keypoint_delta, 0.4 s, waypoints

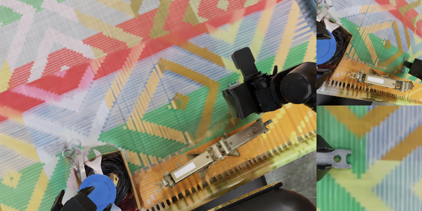R 256 1110 232, -9 98 18, 91 0 41, 19. L -142 879 -71, 42 81 42, 71 0 -71, 49. Camera 1129, 0 98 17, 100 0 0

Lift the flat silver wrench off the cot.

R500500500480500490520500508 L501500500503500497497500503
